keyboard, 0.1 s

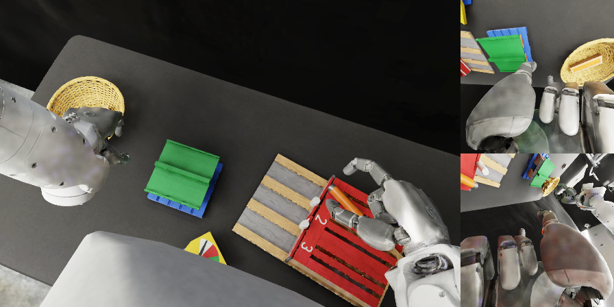R 183 603 168, -62 67 40, -53 1 -85, 50, tips -49 -67 197, -47 -128 196, -21 -78 98, -2 -81 93, 17 -87 81. L -221 703 289, 1 100 -1, -34 2 94, 43, tips -48 74 197, -46 125 196, -19 78 100, 0 81 94, 19 84 83. Camera 842, 0 93 36, 100 0 0

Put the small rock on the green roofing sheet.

R> z3 L> a24 s1 q8 z3
